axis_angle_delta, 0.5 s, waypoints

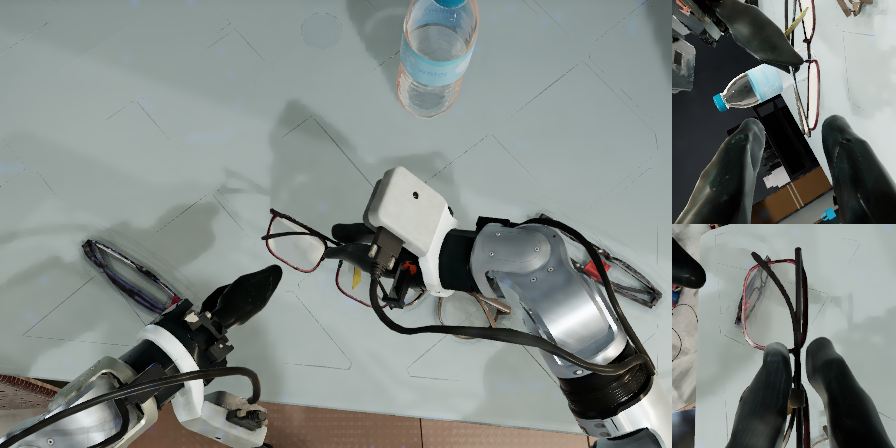R 358 25 119, 33 83 -46, 88 -44 -16, 7. L 319 93 154, 60 -71 -37, 3 48 -88, 30. Camera 158 48 847, 29 -3 -96, -9 -100 0

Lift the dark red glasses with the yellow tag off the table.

right position: 0.1 -0.2 1.2; rotation: 0.80 -0.16 0.57 8.1; gripper: 0.0
left position: 1.1 -1.1 -0.8; rotation: 0.77 -0.05 0.64 0.5; gripper: 3.0
